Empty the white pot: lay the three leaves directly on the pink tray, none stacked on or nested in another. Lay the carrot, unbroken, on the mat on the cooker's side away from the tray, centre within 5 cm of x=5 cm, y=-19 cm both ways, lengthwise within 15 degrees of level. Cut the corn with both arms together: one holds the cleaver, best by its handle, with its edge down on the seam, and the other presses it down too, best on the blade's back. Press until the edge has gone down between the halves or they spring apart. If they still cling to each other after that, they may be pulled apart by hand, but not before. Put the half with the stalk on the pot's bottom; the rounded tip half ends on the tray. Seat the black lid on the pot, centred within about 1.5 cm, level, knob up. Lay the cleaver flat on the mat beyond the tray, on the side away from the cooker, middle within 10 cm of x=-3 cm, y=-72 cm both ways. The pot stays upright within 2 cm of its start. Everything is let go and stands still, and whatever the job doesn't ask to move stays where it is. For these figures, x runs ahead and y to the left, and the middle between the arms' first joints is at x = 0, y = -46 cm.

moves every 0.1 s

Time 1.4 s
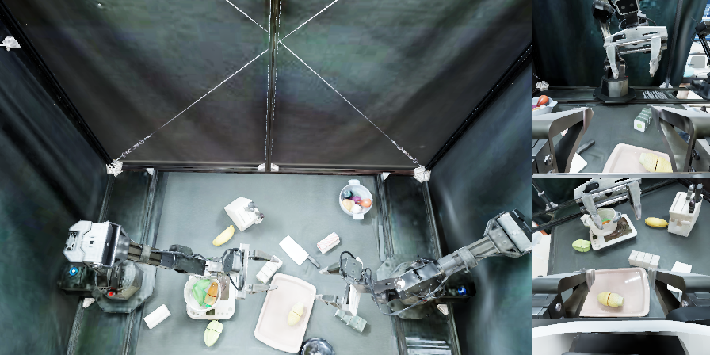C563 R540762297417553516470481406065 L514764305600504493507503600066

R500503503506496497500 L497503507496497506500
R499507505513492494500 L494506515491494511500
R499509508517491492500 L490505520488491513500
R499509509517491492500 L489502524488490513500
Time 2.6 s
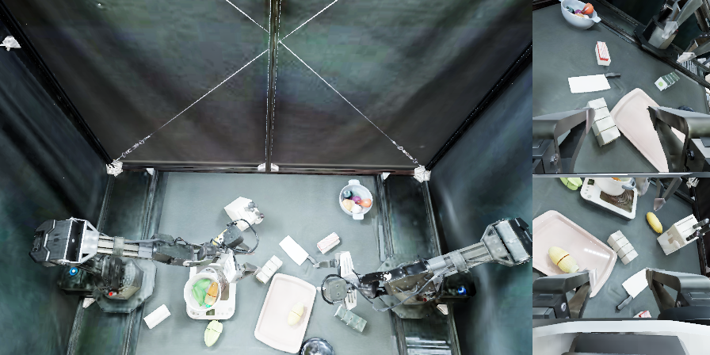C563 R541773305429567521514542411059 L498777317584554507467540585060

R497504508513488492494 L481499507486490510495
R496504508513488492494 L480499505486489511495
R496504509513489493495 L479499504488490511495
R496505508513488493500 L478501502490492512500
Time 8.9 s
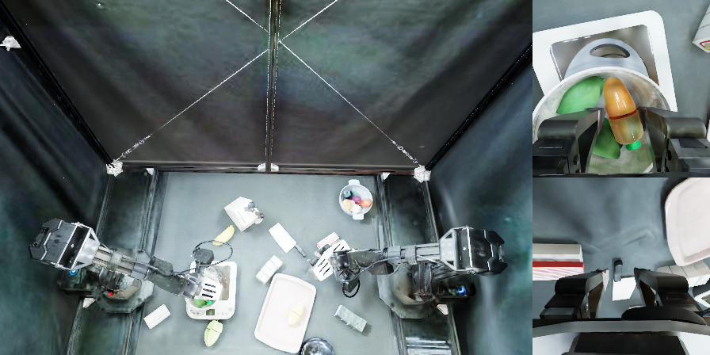C563 R544804327461589522572515568030 L461804299525596511406521525036

L501501500501500501495
L500502500501501501492
L501501500501501500492
L500501500501501500492
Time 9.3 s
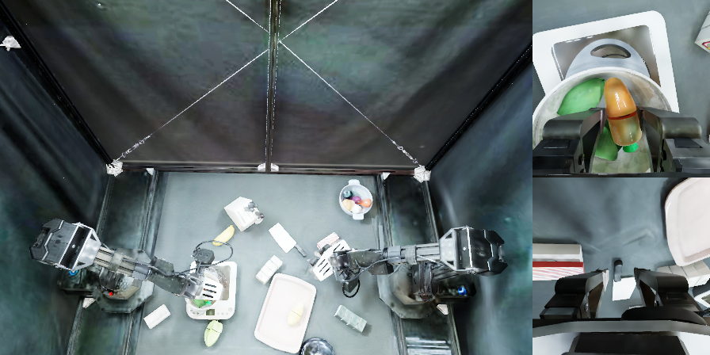C563 R544804327461589522572515568030 L461805299524596511405520525032

L501501500501502500495
L501501500500501500495
L501501500500501500506
hold
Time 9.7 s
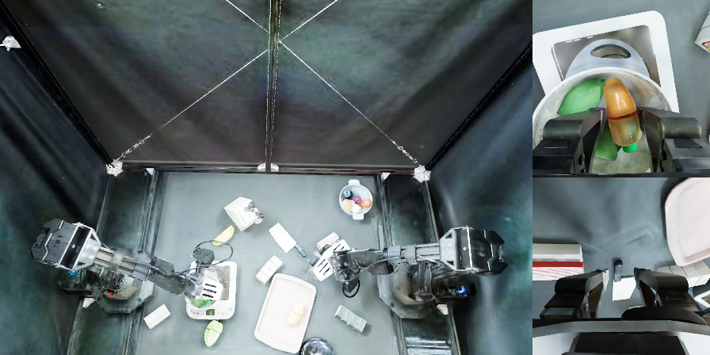C563 R544804327461589522572515568030 L461805299524596511405520525032

hold
hold
L498491500
L496482499
L496463498500499500500
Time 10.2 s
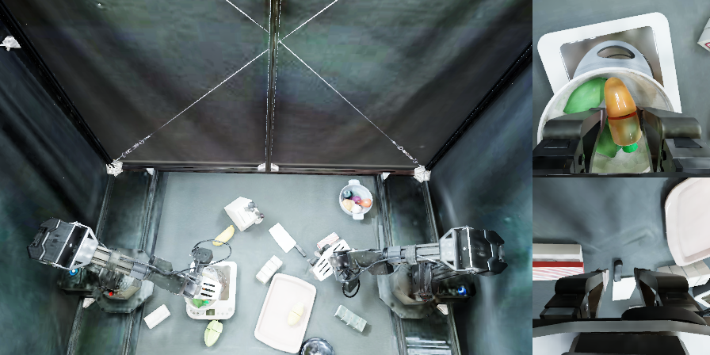C563 R544804327461589522572515568030 L459802299522597511405518524032

L497448497500498500500
L492442502499497501500
L486443508499496502500
L479462517499495502500
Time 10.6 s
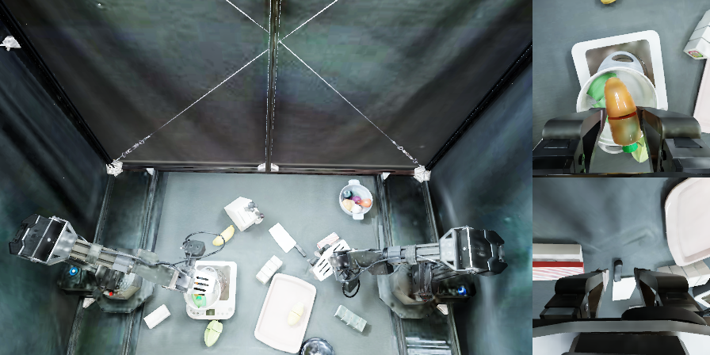C563 R544804327461589522572515568030 L454785301518598511403515520032

L475479524500494502500
L474490526500495501500
L470496527500496503500
L469498528500495503500
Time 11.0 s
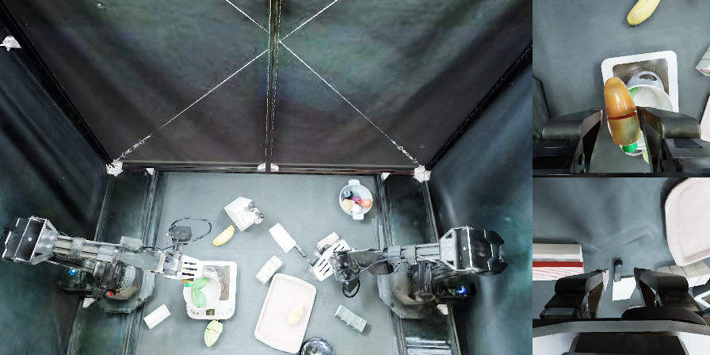C563 R544804327461589522572515568030 L445781310514598511402513513032

L469500528500495503500
L470507526500495503500
L471515526500494504500
L474517523500494505500
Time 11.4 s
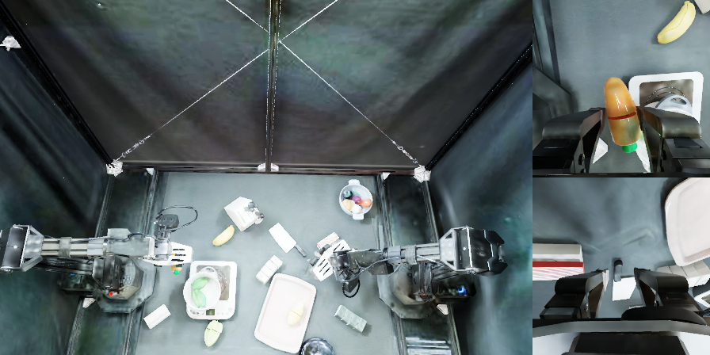C563 R544804327461589522572515568030 L435784319509599512401509506032

L484525514500494504500
L491534508500494504500
L496538504500495504500
L498539503500495504500
